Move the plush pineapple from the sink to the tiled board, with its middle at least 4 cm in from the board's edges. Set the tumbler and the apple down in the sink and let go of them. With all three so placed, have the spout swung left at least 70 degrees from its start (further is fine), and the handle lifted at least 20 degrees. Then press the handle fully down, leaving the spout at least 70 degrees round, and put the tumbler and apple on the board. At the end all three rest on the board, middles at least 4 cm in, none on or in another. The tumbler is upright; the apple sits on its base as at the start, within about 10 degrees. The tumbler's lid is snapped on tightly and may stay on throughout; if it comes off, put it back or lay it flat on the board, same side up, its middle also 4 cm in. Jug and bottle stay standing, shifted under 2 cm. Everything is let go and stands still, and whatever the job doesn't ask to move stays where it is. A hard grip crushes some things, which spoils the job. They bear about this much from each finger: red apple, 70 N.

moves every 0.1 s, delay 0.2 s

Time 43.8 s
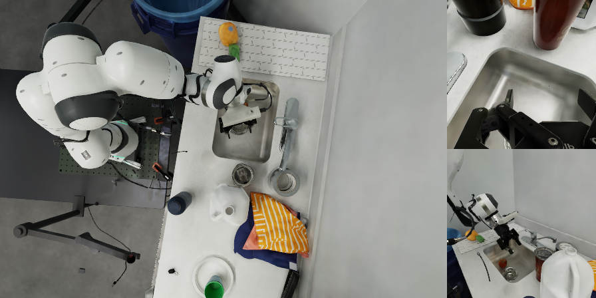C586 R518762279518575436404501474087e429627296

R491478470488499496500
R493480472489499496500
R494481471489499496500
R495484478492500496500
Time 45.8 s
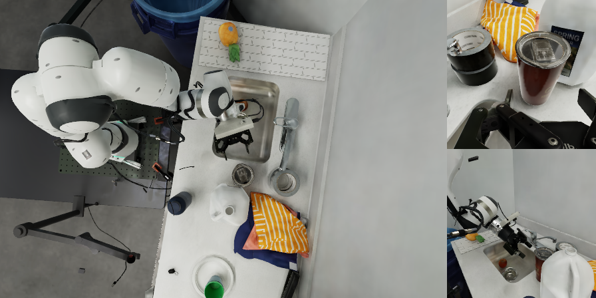C586 R516753257525554419405499470087e427625294

R499498500
R499498501
R499499501
hold
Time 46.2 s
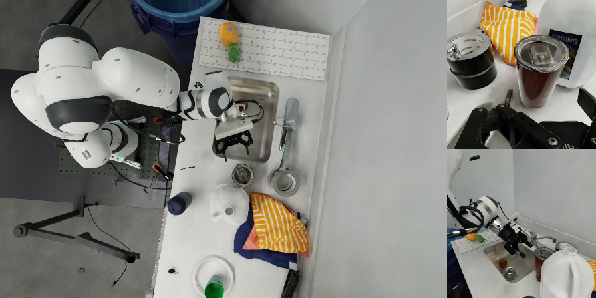C586 R516753256525552419404500470087e427625294

hold
hold
hold
hold
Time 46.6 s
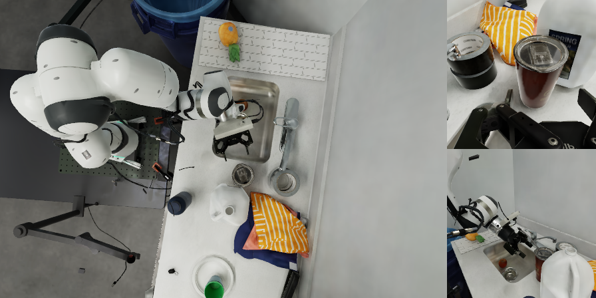C586 R516752256525553419404500470087e426625294

R503503496
R505505491
R508509484
R511514479
R513520477
R515523476
R516524478
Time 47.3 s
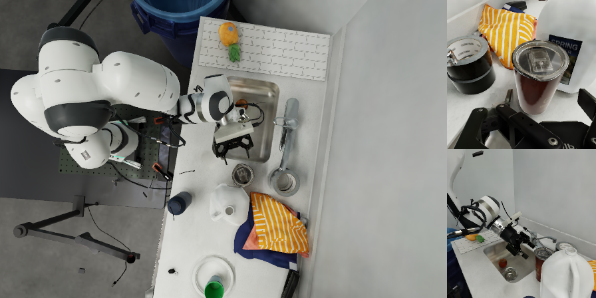C586 R516753252525552418404499471087e427625292

R518523480
R517522483
R516520484
R514519485
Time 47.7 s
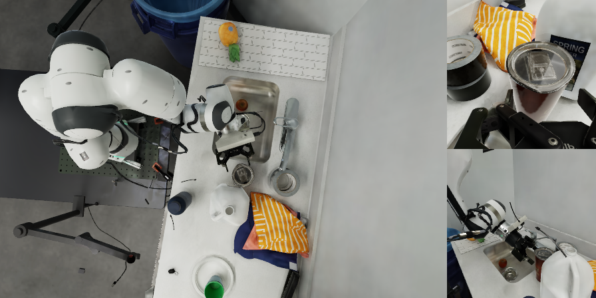C586 R517757245524553419404499471087e431627292

R512517486
R511515489
R510512493
R509510496
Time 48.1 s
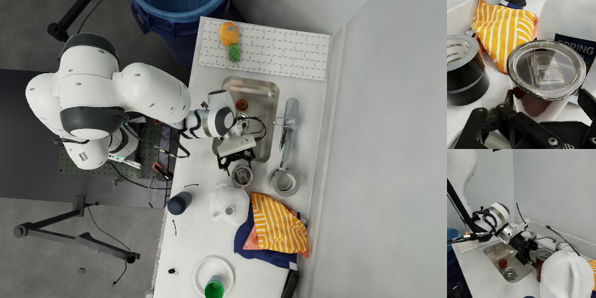C586 R519760241525552418404499471087e434629292

R509509498
R509509498
R509509498
R508508498
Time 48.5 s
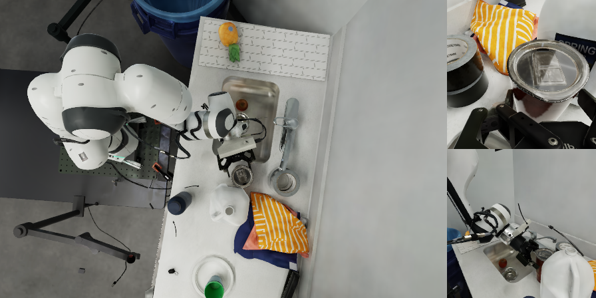C586 R519761240525553419404499471087e435630292

R507505499
R505503500500499500460
R502500501500499500460
R501499502500499500460
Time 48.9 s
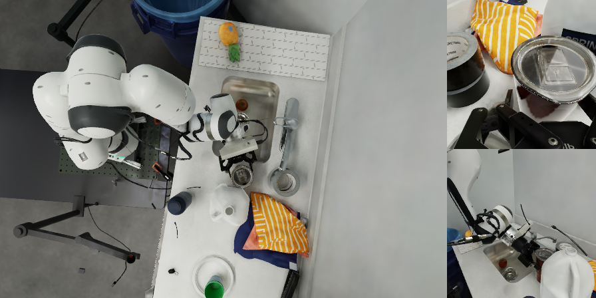C586 R521763239525553419404499471086e437631293

R499499502500500500460
R499499502500500500460
R499499501500500500460
R498499501
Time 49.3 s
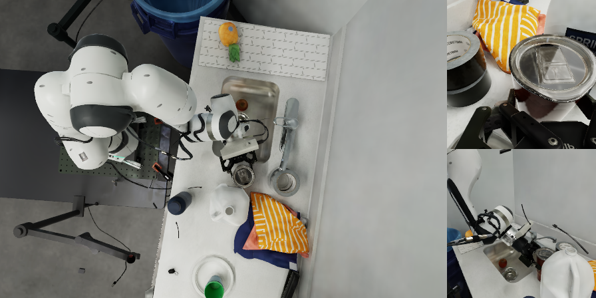C586 R521763240525553419405499470082e437632293

R498499500
R498499500
R498499500
R499492502
R499485505
R500473509
R501461512
R499463509
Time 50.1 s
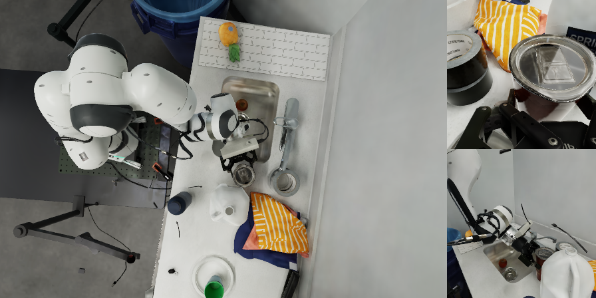C586 R522763241526553419405500469082e437631293

R495471505
R491482501
R489489498500502503490
R489491498500502503490
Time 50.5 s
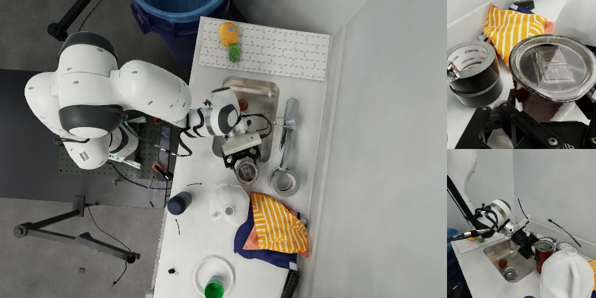C586 R525756244528553420405503468082e433629292

R490491498500502503490
R492491499500501503490
R495493500
R497496500
